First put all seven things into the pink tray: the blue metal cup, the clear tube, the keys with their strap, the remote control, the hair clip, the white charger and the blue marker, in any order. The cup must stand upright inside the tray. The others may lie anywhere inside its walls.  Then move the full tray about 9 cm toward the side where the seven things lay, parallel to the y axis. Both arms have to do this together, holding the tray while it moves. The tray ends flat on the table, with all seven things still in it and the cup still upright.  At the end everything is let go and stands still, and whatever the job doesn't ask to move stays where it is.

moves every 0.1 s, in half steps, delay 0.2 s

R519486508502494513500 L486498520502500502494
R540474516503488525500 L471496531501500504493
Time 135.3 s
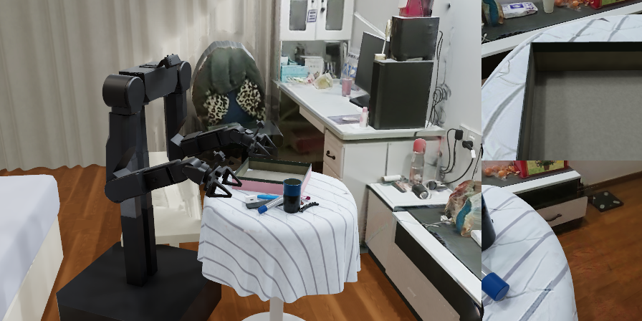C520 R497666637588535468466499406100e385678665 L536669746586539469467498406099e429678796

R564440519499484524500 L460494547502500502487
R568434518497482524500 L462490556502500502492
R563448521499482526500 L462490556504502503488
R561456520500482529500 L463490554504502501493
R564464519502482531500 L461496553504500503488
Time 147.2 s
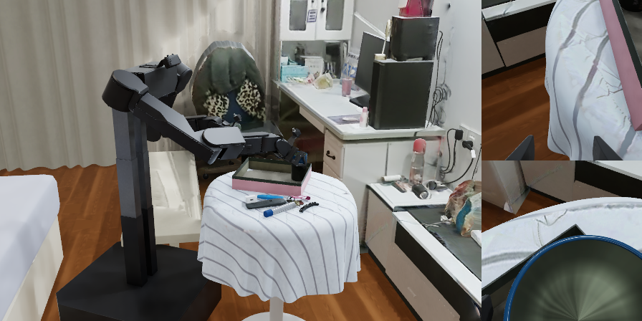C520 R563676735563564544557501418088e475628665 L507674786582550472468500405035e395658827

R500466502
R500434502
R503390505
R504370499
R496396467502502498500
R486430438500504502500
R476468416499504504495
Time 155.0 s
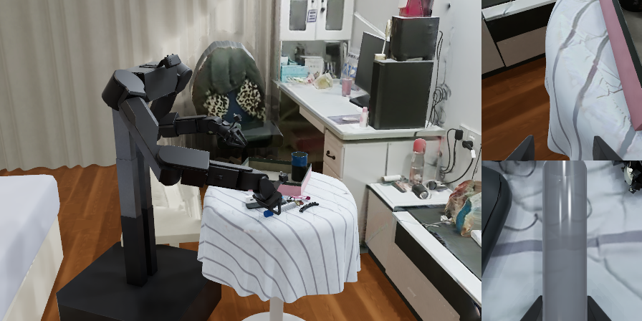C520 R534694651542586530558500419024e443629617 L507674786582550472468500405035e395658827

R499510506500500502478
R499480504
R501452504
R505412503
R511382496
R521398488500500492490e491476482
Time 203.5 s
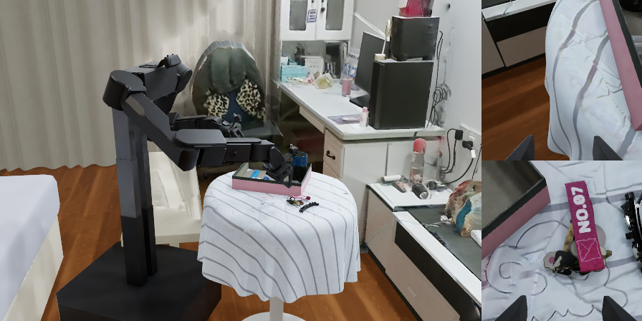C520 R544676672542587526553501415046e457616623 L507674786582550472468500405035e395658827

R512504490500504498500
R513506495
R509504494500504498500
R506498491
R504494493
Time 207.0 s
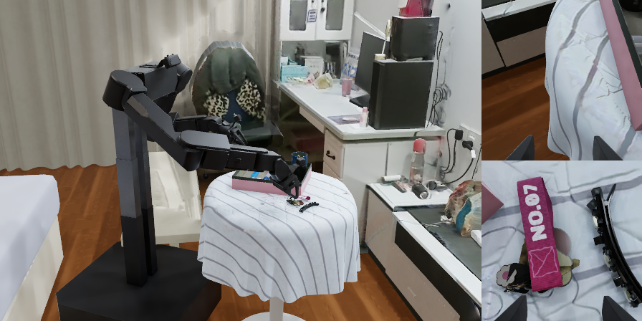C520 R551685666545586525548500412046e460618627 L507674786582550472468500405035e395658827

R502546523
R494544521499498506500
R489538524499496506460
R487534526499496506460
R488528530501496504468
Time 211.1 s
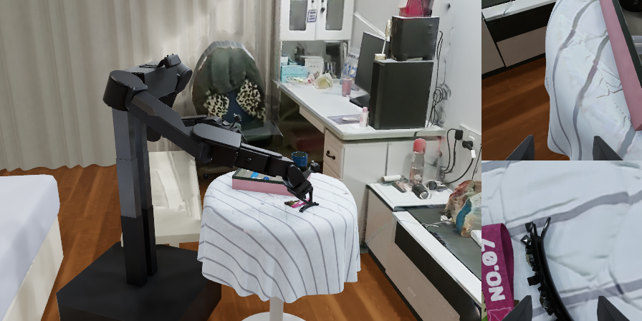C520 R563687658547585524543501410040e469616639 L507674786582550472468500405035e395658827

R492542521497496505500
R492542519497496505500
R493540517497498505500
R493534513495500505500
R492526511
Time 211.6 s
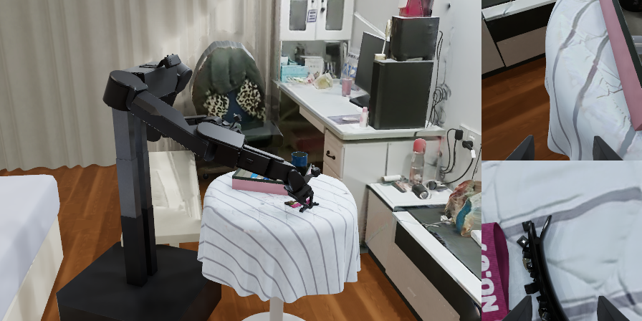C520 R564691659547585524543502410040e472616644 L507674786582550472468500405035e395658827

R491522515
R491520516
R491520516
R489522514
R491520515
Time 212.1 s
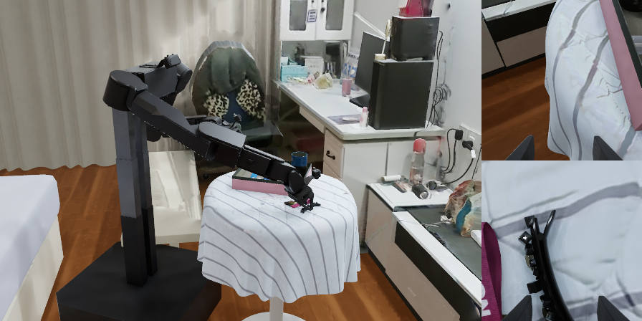C520 R564693658547586522542501409040e473616646 L507674786582550472468500405035e395658827

R495512513
R499506514
R499506516
R499506516502496500461
R499506516502496500461
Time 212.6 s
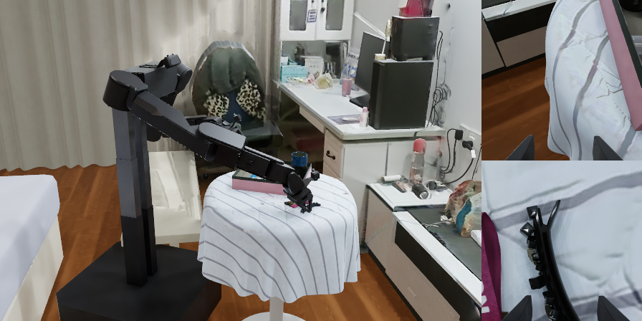C520 R563694658546586522543500410040e473617647 L507674786582550472468500405035e395658827

R500506512500498502475
R498504512500498502485
R498504512500498500485
R498506512500498500485
R495480505
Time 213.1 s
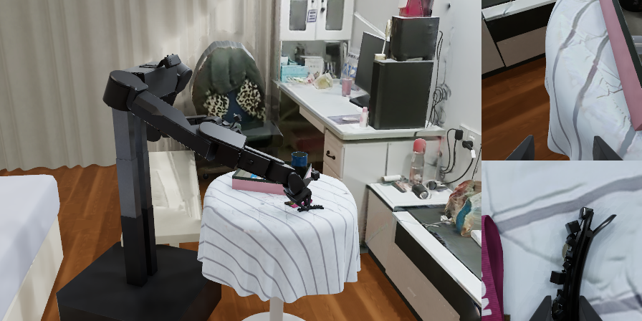C520 R563694659546586523543501410016e473617647 L507674786582550472468500405035e395658827

R495452503
R498418502
R506392481503502495490
R510416482504502493490
R519436487504500491490
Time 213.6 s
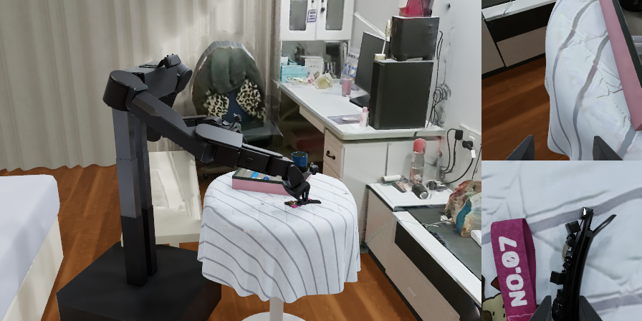C520 R560689662542588521545501411016e470617641 L507674786582550472468500405035e395658827

R513464488503502495490
R509474484503504496490
R511474484503504495490
R511474484503504495490
R508476481
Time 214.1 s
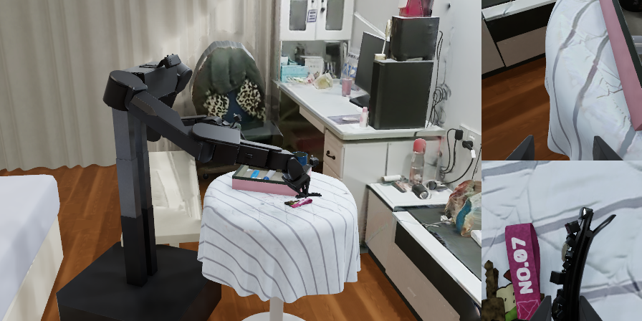C520 R561683662543588522546500411016e469615637 L507674786582550472468500405035e395658827

R505482483
R504492491
hold
hold
hold
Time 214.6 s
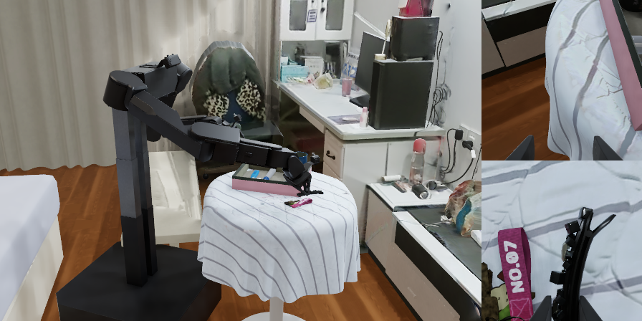C520 R562680660545587523545500410016e468614636 L507674786582550472468500405035e395658827

R491490523500494500490
R481478545500486500490
R470480567500478498490
R467492573500478498490
R463504574500478500490
R457514573500478502490
R453524572499478504490
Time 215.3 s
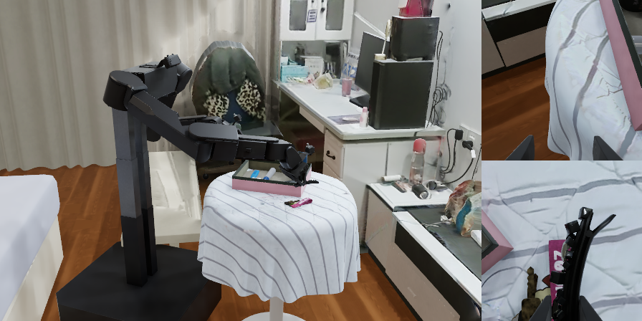C520 R559673672544585528555500416016e467614633 L507674786582550472468500405035e395658827

R451526570497478504490
R453522570497478504490
R455520575497476504490e495532513
R456522577498476502490e498534518
R458518589504478501490
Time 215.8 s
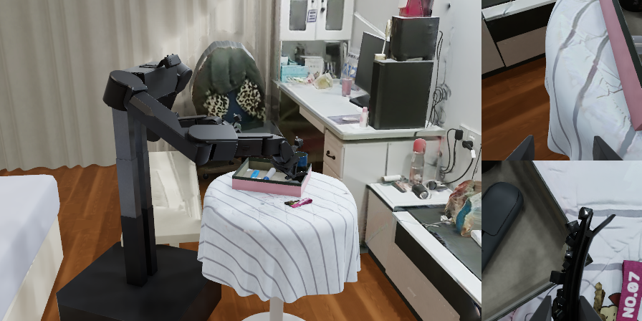C520 R551673687538586534568500427016e466616634 L507674786582550472468500405035e395658827

R458510600502474500490
R458508600500472500490
R456516595498474502490
R453520593498474502490
R453520595498474502490
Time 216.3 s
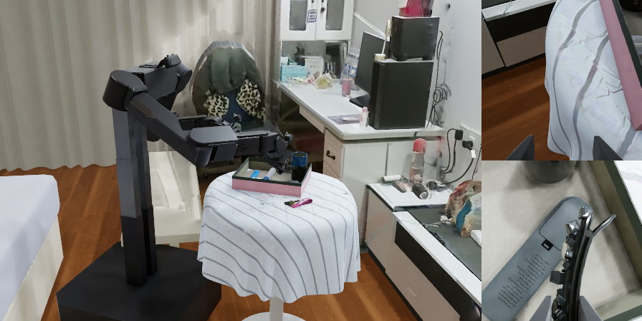C520 R543673703532586541579500438016e467620637 L507674786582550472468500405035e395658827

R453518593500474502490
R453518593500474502490e510530543
R453518591498476502490e509530545
R453522595502476502490
R457520591502474500490
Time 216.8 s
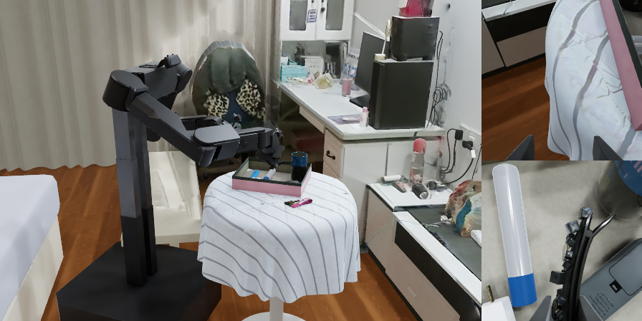C520 R535675720524587544589499454016e470622644 L507674786582550472468500405035e395658827

R460542578500476500490
R462560568498478502490
R471554541497488505490
R483556523497492504490
R489556516498490500490
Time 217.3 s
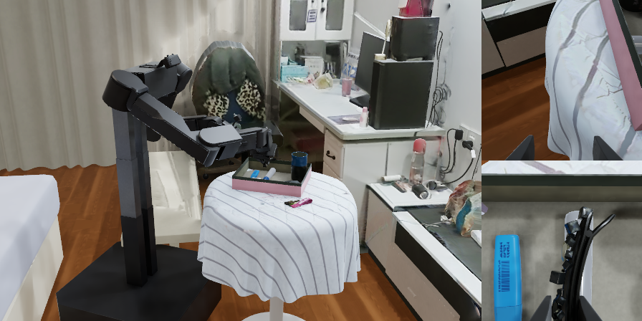C520 R528679736516586549596500471016e472625653 L507674786582550472468500405035e395658827

R487566514495490503490
R482548517497492504490
R489540514
R487538514
R485542513
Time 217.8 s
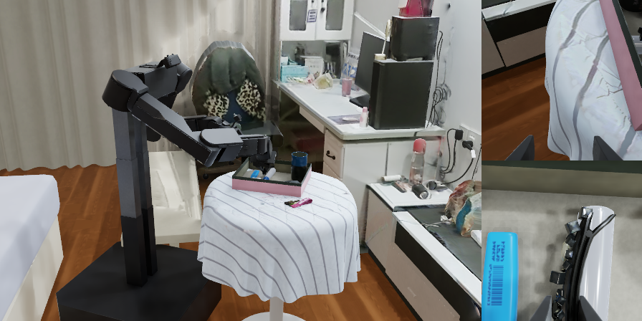C520 R527687737513585550597499476016e473627657 L507674786582550472468500405035e395658827

R483538515
R481544513495498505490
R480550510495498505490
R480554510495498505490
R480550508495500507515
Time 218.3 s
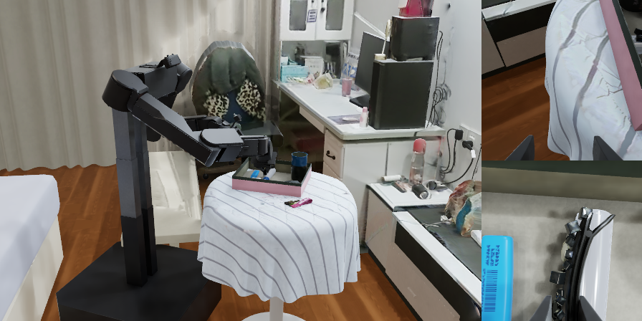C520 R528688738514585552597498477016e473627658 L507674786582550472468500405035e395658827

R478544506493500507515
R476542507493500507514
R477544504493500507500
R477544504495498507500
R475544503495498505500
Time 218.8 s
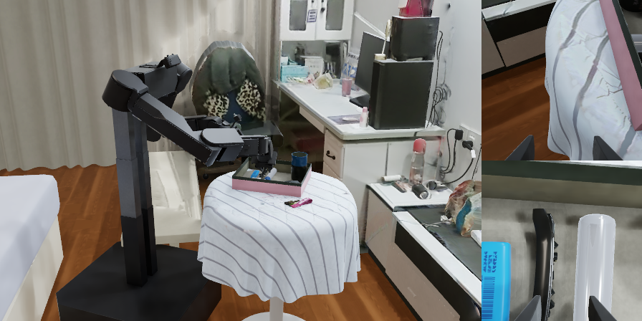C520 R529688739514584552597498476029e474627658 L507674786582550472468500405035e395658827

R477542504495500505500
R475542503495498507500
R473544503495498507500
R475544503495498507500
R475544503495498507500
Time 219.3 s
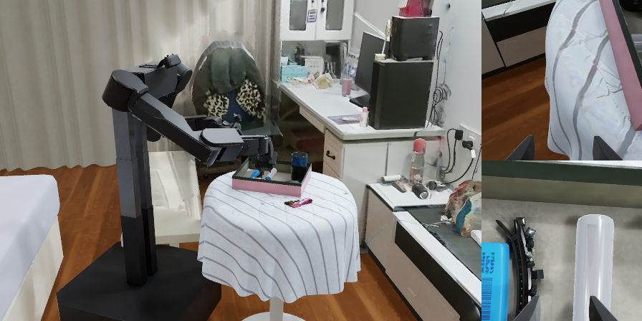C520 R529688739515584552597498476030e474627658 L507674786582550472468500405035e395658827

R475544503495498507500
R475544503495498507500
R475544503495498507500
R475542503495498507500
R475542503495498507500
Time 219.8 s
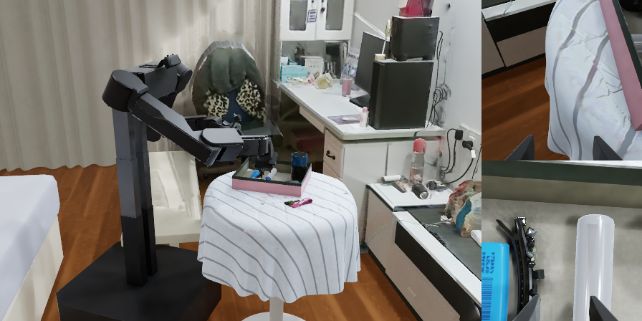C520 R529688739515584552597498476030e473627658 L507674786582550472468500405035e395658827

R477512502495502505500
R477478502495506505500
R487462483499512504500
R504456460504518499500
R514474438502522498500
R516488432502522498500
R516498432502522498505
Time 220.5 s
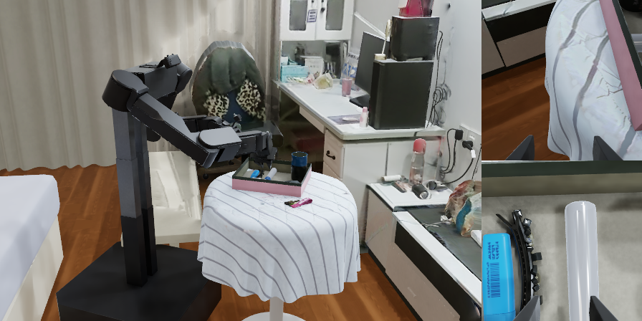C520 R529682733519586548594499465030e471627652 L507674786582550472468500405035e395658827

R516502432504522499505
R514508431504522501505
R514512431502522500500
R512514431502522500500e467526469
R512514431502522500500e467526471
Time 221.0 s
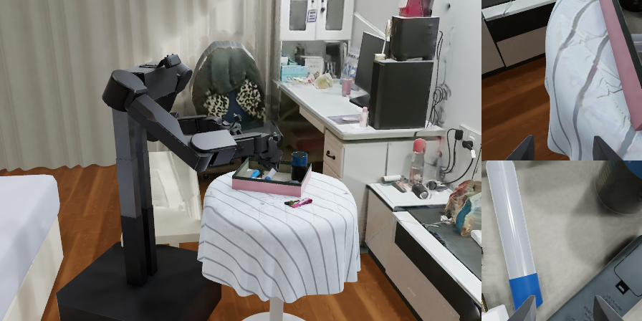C520 R536678716531584544585497447035e466627641 L507674786582550472468500405035e395658827

R514518429502524500500
R514516427500524500500
R515514424500524500505
R513518423502524500505
R513520423502524502505
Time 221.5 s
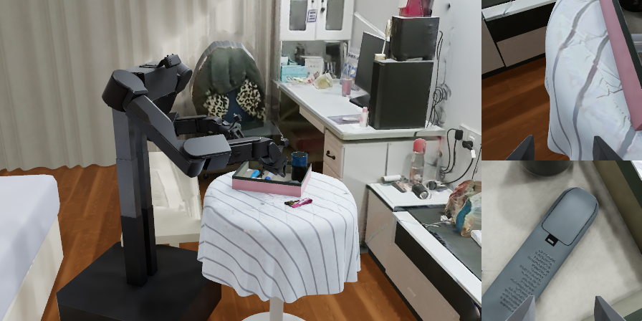C520 R542677700540583539572498431037e460629634 L507674786582550472468500405035e395658827

R515520424500524502500
R518522422500526502500
R516522422500526502500
R507522446500516502500
R505528454500514502500e486518497
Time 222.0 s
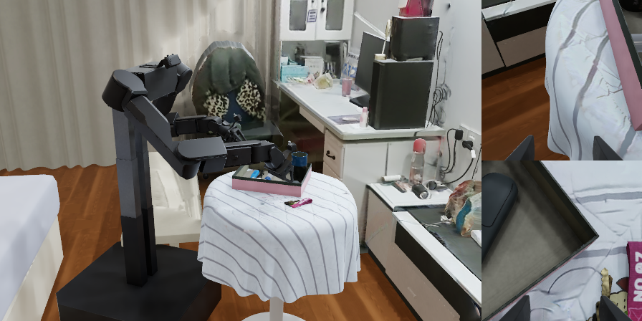C520 R548677683549581532557498418042e457629630 L507674786582550472468500405035e395658827

R509530457500514502500e489520502
R508532459502514502500
R503528474499510504500
R502532488499508504500
R505536497500506502500
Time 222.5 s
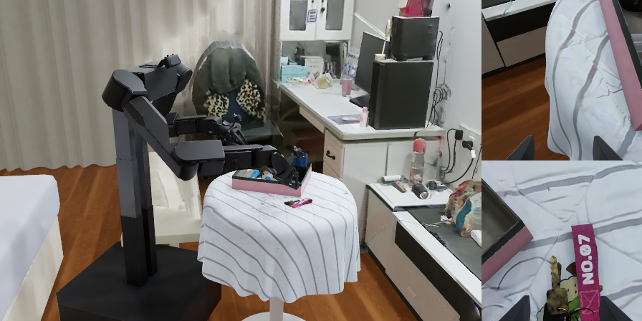C520 R552678673553580527547499412042e455630628 L507674786582550472468500405035e395658827

R504540501
R502538513499504504500
R500536518
R500534520500500502500
R499536514500502502500
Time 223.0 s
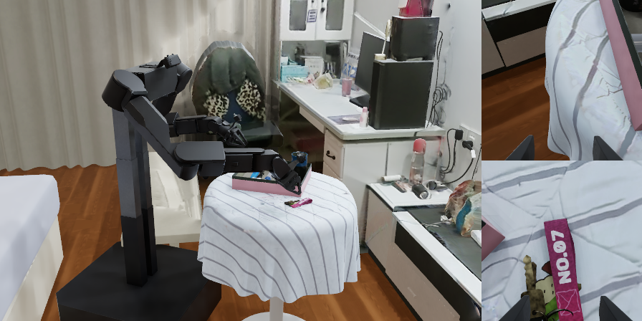C520 R554681668555580524542499409042e456630629 L507674786582550472468500405035e395658827

R497536514
R495530517
R493524517
R492520519
R492520519
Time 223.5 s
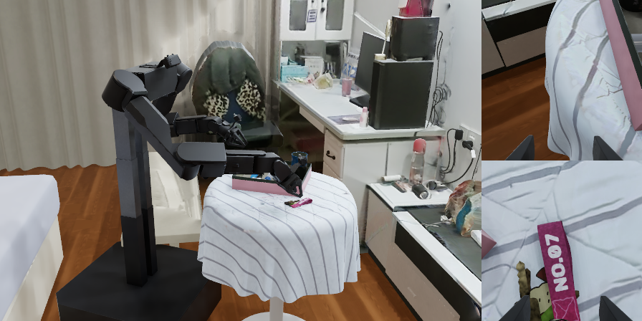C520 R555684668556580523539499408042e457631631 L507674786582550472468500405035e395658827

R492520519
R493518517
R496510507
R500504500
hold
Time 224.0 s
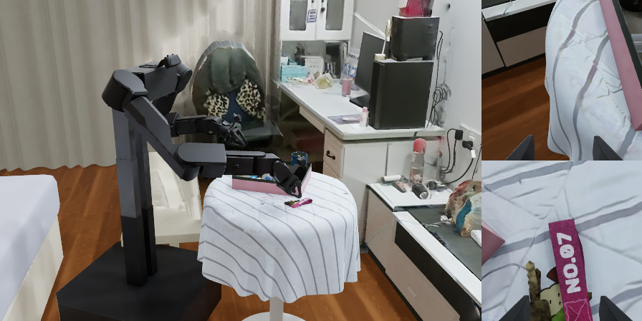C520 R555686670555580524540499408042e457632632 L507674786582550472468500405035e395658827

hold
hold
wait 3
R517512507496498507500
R530520512495496515500
R542514513495498515500
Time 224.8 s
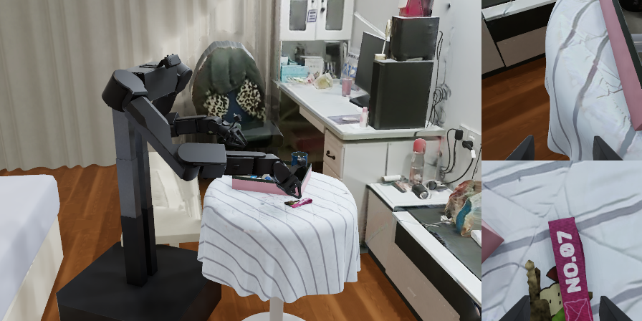C520 R554687671554581524541500409042e458631633 L507674786582550472468500405035e395658827

R545496499496502509500
R528498483497504505500
R514508482
R511508488
R515504497
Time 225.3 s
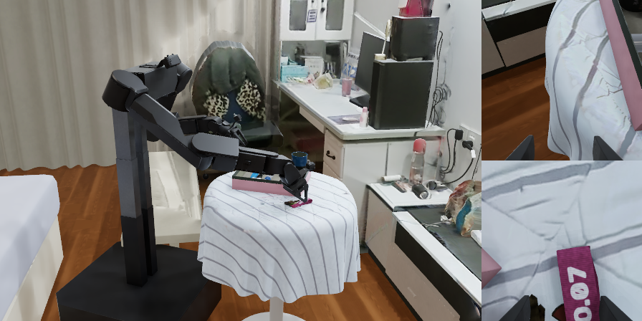C520 R560692674544587522544500410042e468626644 L507674786582550472468500405035e395658827

R514500501
R510506500
R509510498
R507514497
R503510495
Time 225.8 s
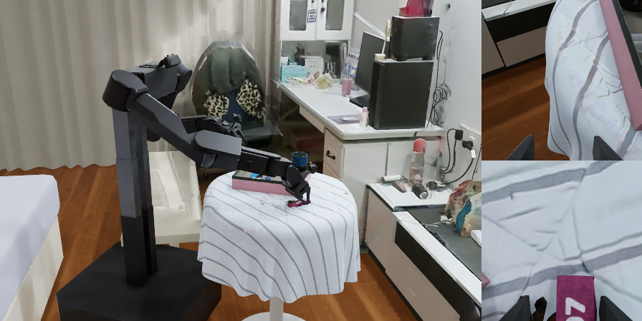C520 R563694674545586523544501410042e470625647 L507674786582550472468500405035e395658827

R498510491
R496508491
R496508491
R496508491
R496508491
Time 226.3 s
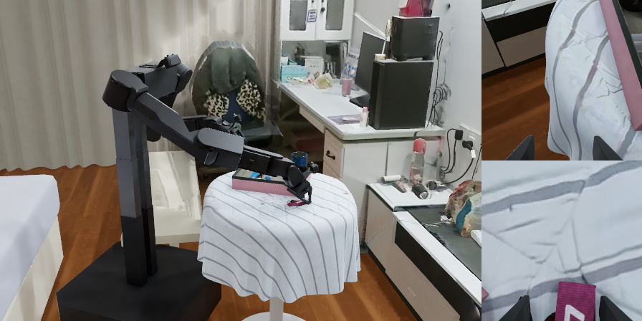C520 R564694675546586523543501410042e472624650 L507674786582550472468500405035e395658827

R496508491
R496508491
R496508491
R496506491
R496508491
R496508491498500502460
R496508491498502502460
R495508485495504503472
R494508480497502504481
R493508484498502502481
R495508483498502502481
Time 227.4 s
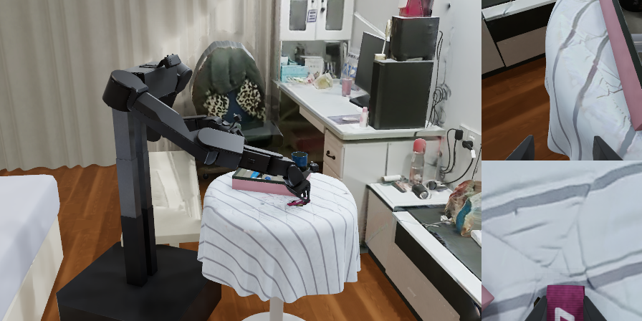C520 R564694676546586523544501410020e472624650 L507674786582550472468500405035e395658827

R496476489
R496446487
R500406488
R509374498507500493490
R516354513508496489490
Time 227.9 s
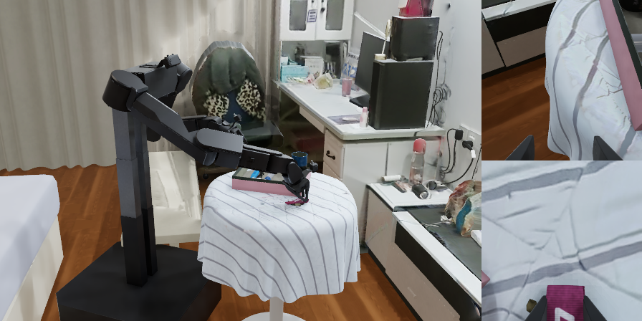C520 R562691673542589518543499410020e471623647 L507674786582550472468500405035e395658827

R524342513507496487490
R523380507505498487490
R518430500504500489490
R509470498505500495490
R507478495
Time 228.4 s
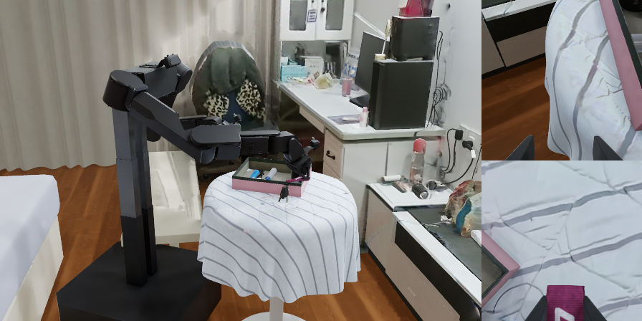C520 R563669674543588520543499410020e468619639 L507674786582550472468500405035e395658827

R507478495e497502495
R507476497
R505484497
R501494496
R500496498
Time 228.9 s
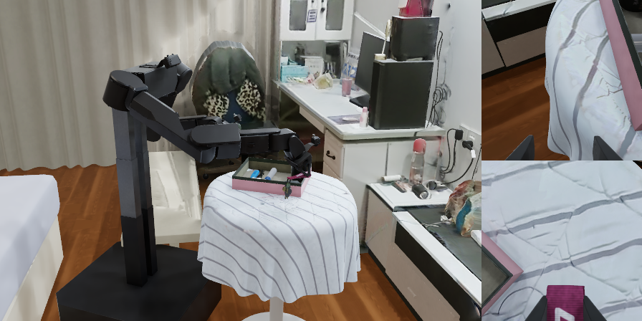C520 R564666674544587522543501410020e468619638 L507674786582550472468500405035e395658827

R500496498
R502496500
hold
hold
hold
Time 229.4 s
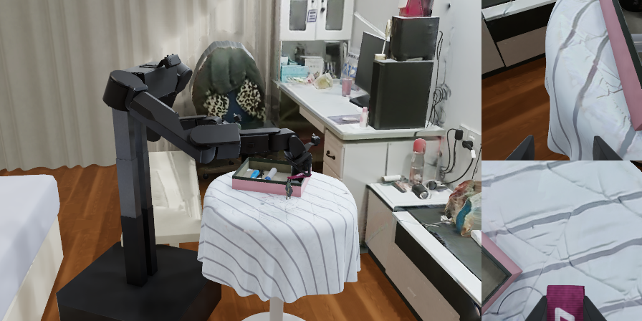C520 R564666674545587522543501410020e468619638 L507674786582550472468500405035e395658827

hold
hold
hold
hold
hold
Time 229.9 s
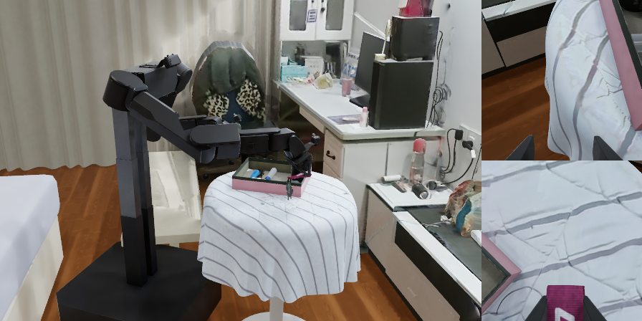C520 R564666673545587522543501410020e468619638 L507674786582550472468500405035e395658827

hold
hold
hold
hold
hold
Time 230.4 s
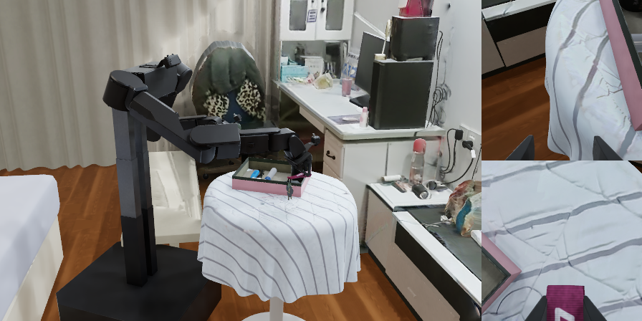C520 R564666673545587522543501410020e468619638 L507674786582550472468500405035e395658827

hold
hold
hold
hold
hold
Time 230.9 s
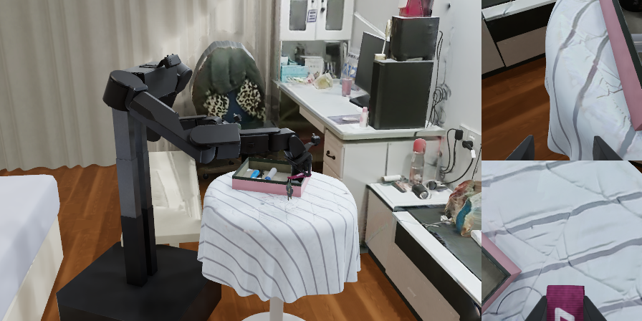C520 R564666673545587522543501410020e468619638 L507674786582550472468500405035e395658827

hold
hold
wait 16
R497468505500492500490
R496436509500486500490
R493420527501482496490
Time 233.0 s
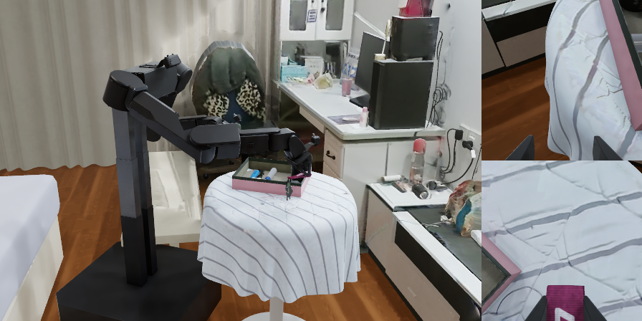C520 R563666674544587522544501410020e468618638 L507674786582550472468500405035e395658827

R491418537501484494490
R477452555501482496490
R469476563501482496490
R466490571502482498490
R460502576502480500490
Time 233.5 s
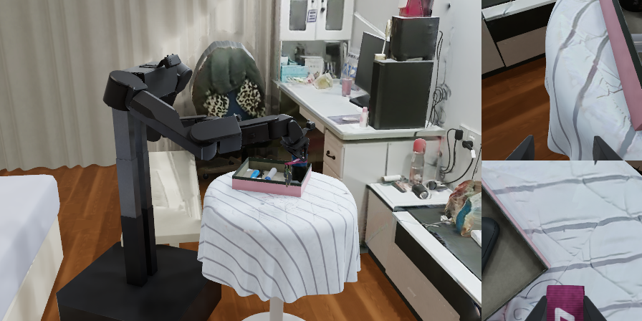C520 R560653683541587527556499417020e468616637 L507674786582550472468500405035e395658827

R458512577502480502490
R457512583502478502490
R459506592504478503490
R458504598504476503490
R456506597504476503490
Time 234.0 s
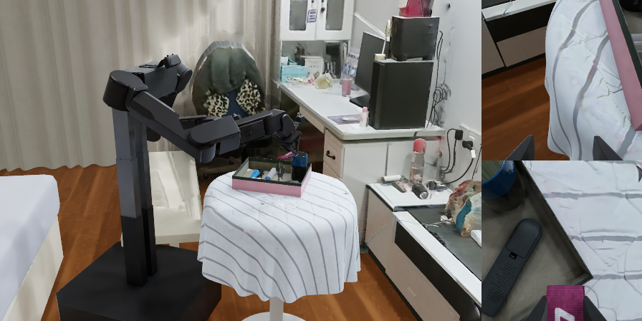C520 R553652694539587531565498424020e468618638 L507674786582550472468500405035e395658827

R455508593502478502490
R455508591502478502490
R455506593504478503490
R455506591504478503490e516496530
R453506591502478502490e518492530
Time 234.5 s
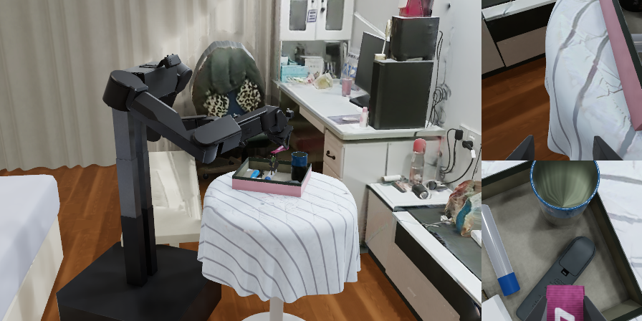C520 R545652713533587537577498436020e470620644 L507674786582550472468500405035e395658827

R457510583498478502490
R460502588502478500490
R461520582502476500490
R462536576502476500490
R471562553499480504490e508508530
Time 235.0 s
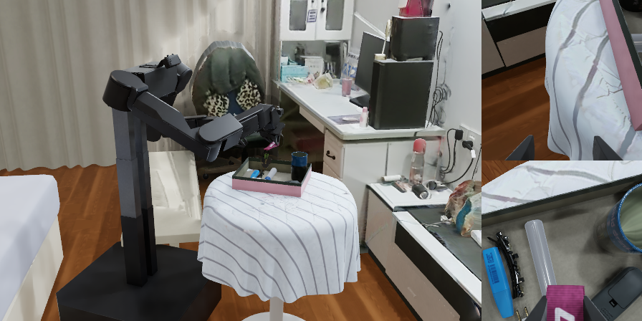C520 R536654731526587543586499449020e473621651 L507674786582550472468500405035e395658827

R479580535497482504490e505512525
R488590510495484505490
R493590503497486505490
R487590512499490506490
R482582519497494504490
